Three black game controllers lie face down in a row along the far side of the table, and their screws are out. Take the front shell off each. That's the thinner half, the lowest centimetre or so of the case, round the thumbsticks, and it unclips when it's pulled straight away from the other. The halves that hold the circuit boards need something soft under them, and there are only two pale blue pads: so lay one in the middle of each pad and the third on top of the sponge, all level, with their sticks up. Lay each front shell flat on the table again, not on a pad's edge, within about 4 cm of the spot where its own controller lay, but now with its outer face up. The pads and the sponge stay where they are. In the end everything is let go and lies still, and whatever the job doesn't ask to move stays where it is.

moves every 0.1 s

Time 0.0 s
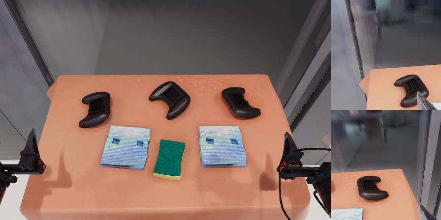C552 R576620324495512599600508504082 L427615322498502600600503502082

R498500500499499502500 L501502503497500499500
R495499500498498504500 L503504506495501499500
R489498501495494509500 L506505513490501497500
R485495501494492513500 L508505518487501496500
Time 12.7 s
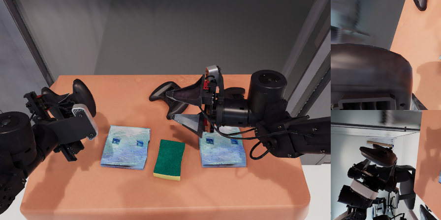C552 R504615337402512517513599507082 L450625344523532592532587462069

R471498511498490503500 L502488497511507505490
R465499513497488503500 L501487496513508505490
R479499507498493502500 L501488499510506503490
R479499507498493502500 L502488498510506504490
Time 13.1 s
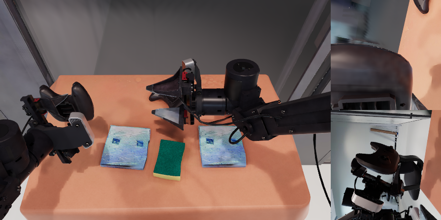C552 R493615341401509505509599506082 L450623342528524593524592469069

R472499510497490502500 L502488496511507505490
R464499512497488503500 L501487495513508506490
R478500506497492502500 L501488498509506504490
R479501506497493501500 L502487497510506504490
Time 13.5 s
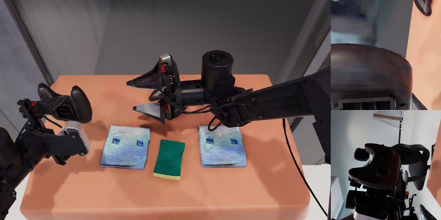C552 R483616345400506492506600503082 L450621340534517592516596476069

R473498510498491502500 L502488496511507505490
R469499511497490502500 L501488495511508505490
R478501506496492501500 L501488496509506504490
R483500503497494501500 L502490496509506503490
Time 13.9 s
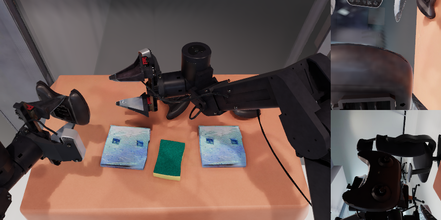C552 R473616348402503482503600501082 L450619338540511591508598484069

R483499501498495501500 L501491496509505504490
R483499499498495501500 L501491497509505504490
R486499499498496500500 L501491498508504503490
R490499501499497500500 L501492498506504502490
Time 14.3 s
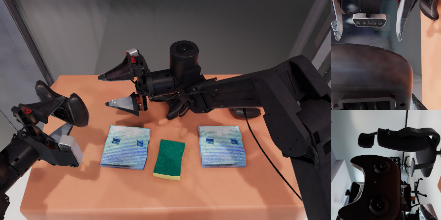C552 R467616347403502476502600500082 L450617337545506589504600491069

R492499501 L501492498506503502490
R495500500 L501494499504502501490
R495499498499499500500 L501494500504502501490
R495499497 L500494499505502502490
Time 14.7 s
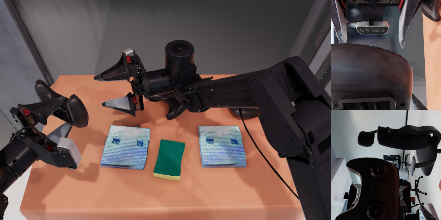C552 R465616347403502474502600499082 L450616336547504588502600494069

R494499495 L500494499506503502490
R495498496 L500494499505503502490
R497499499 L501494500503502501490
R499498502 L501496500
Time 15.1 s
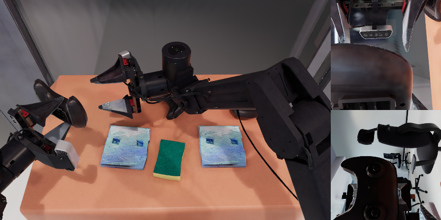C552 R464616345404501473502600499082 L450616336549502587500600497069

R500498502 L500497501
R500498502 L500497501
R499498502 L500497501
R500498501 L500497501
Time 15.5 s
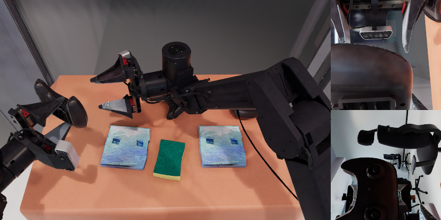C552 R463616346404502474502600499082 L450615336549502587500600498069

L500497501
hold
hold
hold
hold
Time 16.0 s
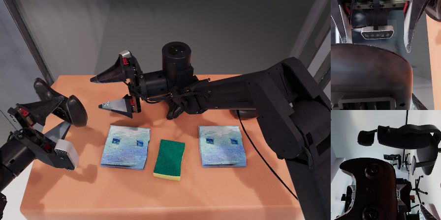C552 R463616346403501474502600499082 L450615336549502587500600498069

hold
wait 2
R494500498
R487499495
R478498490499500500500
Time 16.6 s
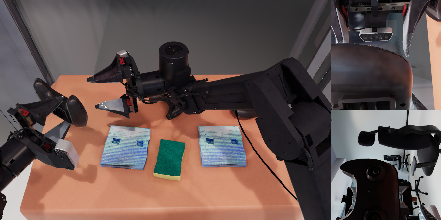C552 R461615344403501474501600499082 L450615336549502587500600498069

R475500489
R477503491
R486505496
R489504497
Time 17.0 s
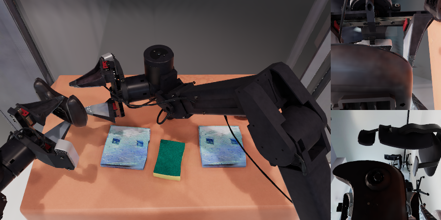C552 R454614341404501474501600499082 L450615336549502587500600498069

R489504497
R488505495
R489505495
R491505497
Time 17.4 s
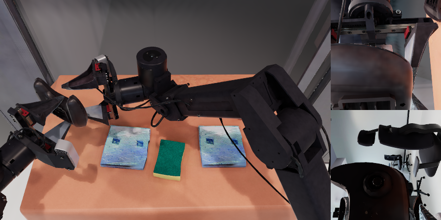C552 R450614339403501474501600499082 L450615336549502587500600498069

R494504499
R494505498
R492505497
R492505497
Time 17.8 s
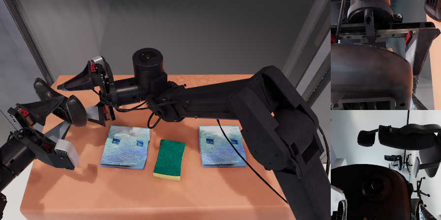C552 R448614338403501474501600499082 L450615336549502587500600498069

R495504498
R498504500
R499504501
R499504501
R499504501
R499504500
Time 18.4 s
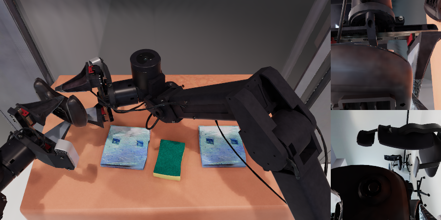C552 R448615337403501474502600498082 L450615336549502587500600498069

R499502500
hold
hold
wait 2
R500501500500500500460
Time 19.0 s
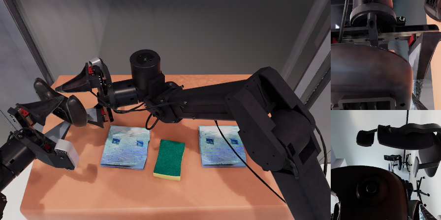C552 R447615337403501474502600498076 L450615336549502587500600498069

R500500500500500500460
R500500500500500500460
R500500500500500500460
R500500500500500500460
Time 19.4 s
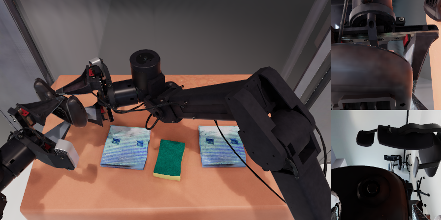C552 R447615337403501474502600498069 L450615336549502587500600498069

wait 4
R501501501
R501501502
R505501507
R508501512
R512502519
R517502526
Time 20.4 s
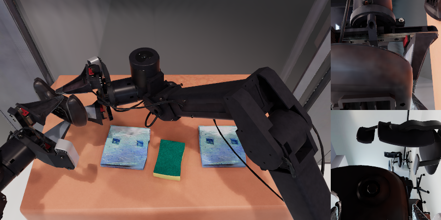C552 R447615338404501471501600499069 L450615336549501587499600499069

R521504534501503499490
R524506543502506498490
R524512550507510494490 L499502499
R524519557513513491490 L498503499
